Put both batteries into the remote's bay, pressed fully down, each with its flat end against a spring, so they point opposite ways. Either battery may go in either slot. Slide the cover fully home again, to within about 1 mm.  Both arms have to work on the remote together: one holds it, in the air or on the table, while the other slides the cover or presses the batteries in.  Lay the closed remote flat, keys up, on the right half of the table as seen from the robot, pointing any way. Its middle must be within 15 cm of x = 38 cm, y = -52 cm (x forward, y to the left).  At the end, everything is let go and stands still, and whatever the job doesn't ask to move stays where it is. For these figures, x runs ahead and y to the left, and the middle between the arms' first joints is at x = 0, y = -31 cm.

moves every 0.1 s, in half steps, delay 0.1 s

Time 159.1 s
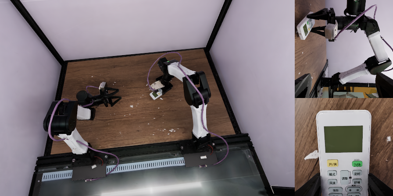C562 R519725382478597492440493580053 L458689358596500529499400502074

R516516466482498498490
R509508473488498499490
R506506479490498499490
R504506482492500499490
R504506482492500497490
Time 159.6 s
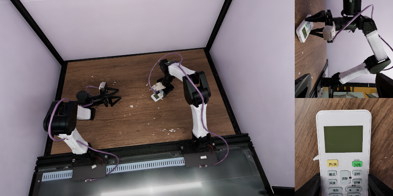C562 R521727379479597488439497579053 L458689358596500529499400502074

R504506484494502497490
R504506486494502497490
R504506486494502497490
R503506488494500497490
R503506488
R503506488
R503506488
R503506490
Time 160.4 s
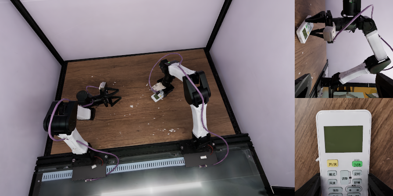C562 R521727379479597486439498579053 L458689358596500529499400502074

R501506490
R501506492
R501506492
R501506494
R500506496
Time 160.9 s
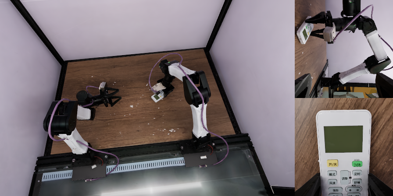C562 R521727378479597485439499579053 L458689358596500529499400502074

R500504496
R500504496
R500504496
R500504498
R500504498
R500504498
R500504500
R500504500
R500504500
R500504500
R500492500
R500480502
R500482500500500500528
R500482502500500500528
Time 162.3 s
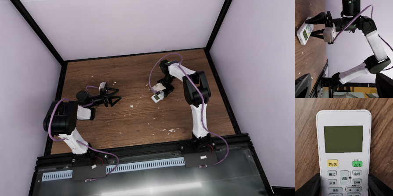C562 R521727377479597484439500579053 L458689358596500529499400502074

R497482508504500500526
R492478519510500503500
R489474527515500506500
R488472531515500506500
R488474531515500506500
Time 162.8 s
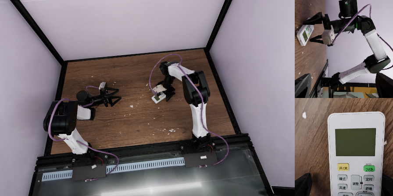C562 R523728374482596478439507579080 L458689358596500529499400502074

R492460533515500506500
R496448536515500506500
R506416539513502506500
R516390532510500503500
R524390523508500503500
R529402513
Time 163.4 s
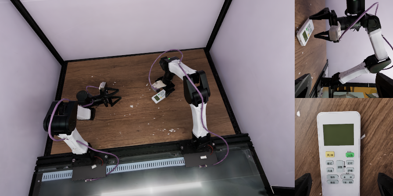C562 R522720379480596483440501580080 L458689358596500529499400502074

R524436499
R517462494
R511476495
R508478501
R508478503
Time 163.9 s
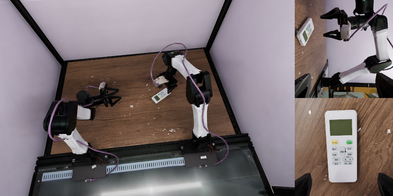C562 R524712380480596483440502580080 L458689358596500529499400502074

R506478505
R505480507
R503482506
R503486506
R502494502
